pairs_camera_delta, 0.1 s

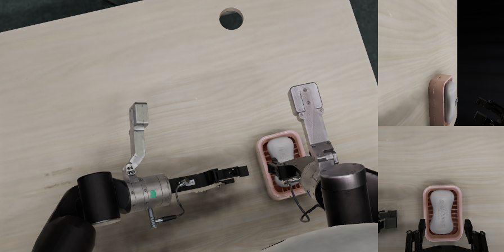R 185 59 993, -8 -15 99, 98 -21 5, 61. L 80 91 1041, 90 -13 42, 37 -29 -88, 54. Camera 1092, 0 -22 -98

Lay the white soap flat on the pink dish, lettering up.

done
